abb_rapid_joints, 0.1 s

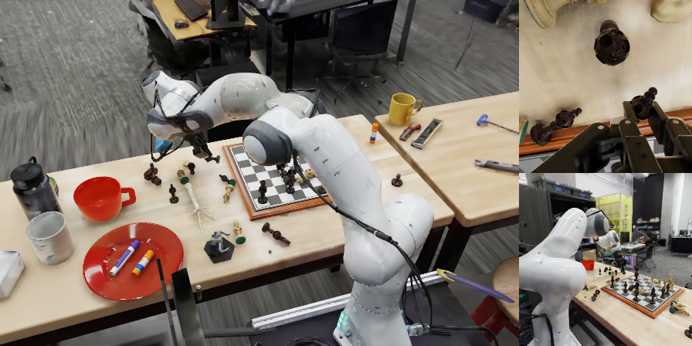R joints 32 48 -5 -66 -19 102 135, 661 257 49, -2 -41 -91, 98 -18 6, 21. Camera -514 458 965, 73 -24 -64, -31 -95 0
MoveAbsJ [31.6,48.3,-5.0,-66.4,-18.7,101.8,134.9], vmax, fine, tool0;
g_MoveTo 21.0;

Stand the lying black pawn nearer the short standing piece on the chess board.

MoveAbsJ [26.8,30.1,-2.7,-92.4,-14.2,120.3,133.8], vmax, fine, tool0;
g_MoveTo 0.1;
